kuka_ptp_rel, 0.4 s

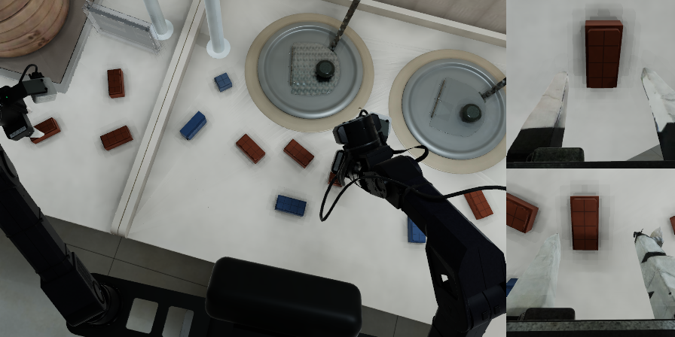R joints 35 115 -87 38 -15 36, 367 -133 94, 34 2 -94, -9 -100 -5, 54. L joints 40 128 -104 61 -13 88, 328 558 59, 9 -10 -99, -75 -66 0, 55. Camera 121 28 967, 22 4 -97, 20 -98 0

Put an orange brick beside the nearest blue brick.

R: PTP_REL {A1 0.01, A2 0.27, A3 -0.18, A4 0.23, A5 0.34, A6 -0.16}
R: GRIP(53.4)
L: PTP_REL {A1 -0.16, A2 -0.26, A3 0.69, A4 -0.72, A5 0.13, A6 -0.19}
L: GRIP(53.9)
